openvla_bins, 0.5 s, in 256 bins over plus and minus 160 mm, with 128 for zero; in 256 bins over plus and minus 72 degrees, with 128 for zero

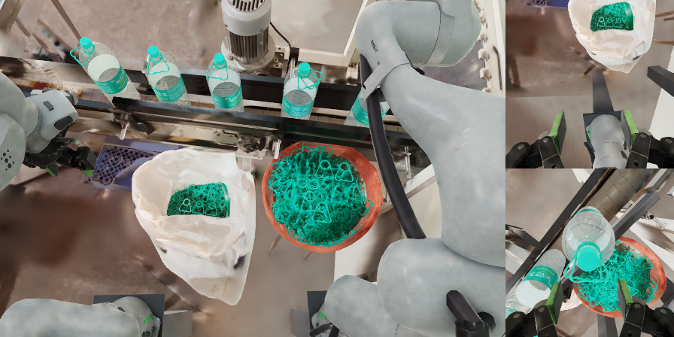R 314 -216 853, 3 30 95, 59 77 -26, 68. L -388 3 763, -2 36 93, 100 4 1, 69. Camera 1084, 1 -35 -94

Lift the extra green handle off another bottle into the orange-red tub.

123 136 142 128 128 128 197 128 127 128 128 128 128 198
